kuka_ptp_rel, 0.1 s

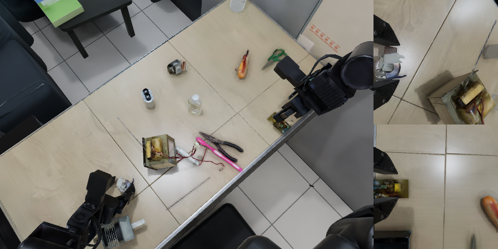R joints 87 -79 -84 -116 -116 70 -29, 291 -451 76, 16 1 -99, 8 -100 0, 39. L joints -30 49 -35 -129 51 74 -7, 411 100 41, 33 -47 -82, -83 -56 -1, 56. Camera 212 -8 904, 26 -19 -95, -59 -81 0

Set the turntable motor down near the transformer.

R: GRIP(39.1)
L: PTP_REL {A1 0.73, A2 -1.51, A3 -0.03, A4 -1.18, A5 0.58, A6 1.43, A7 2.01}
L: GRIP(15.2)
